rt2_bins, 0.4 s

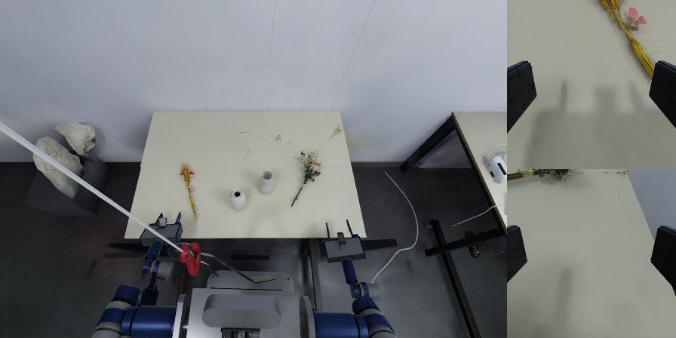R 387 -407 87, 92 -2 -38, 10 -95 30, 86. L 407 386 85, 81 4 -59, 7 -100 2, 80. Camera 67 -25 1235, 47 2 -88, 3 -100 0

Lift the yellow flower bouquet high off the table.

0 128 128 128 128 128 128 0 161 108 126 119 196 146 44
